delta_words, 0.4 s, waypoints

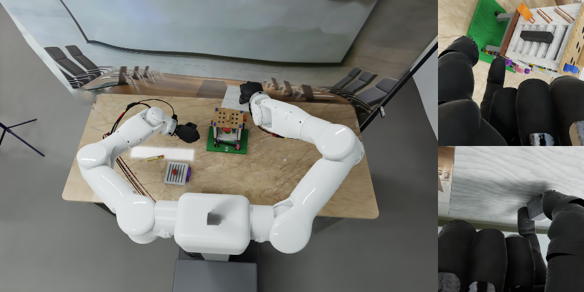R 96 958 756, -62 75 22, -25 7 -96, 20, tips 10 -130 186, 12 -160 186, -3 -130 114, 11 -124 105, 25 -126 96. L -142 1128 673, 7 85 52, 96 9 -27, 25, tips -15 140 200, -13 162 187, -25 138 99, -4 131 97, 12 130 94. Camera 1308, -1 88 47, 100 1 0

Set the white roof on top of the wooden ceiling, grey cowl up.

R left 44 down 32 near 21 tipnear 10 ccw 6 tipleft 4 close 20t500500500i500500500l500500500 L right 0 open 2t500500500i500500500
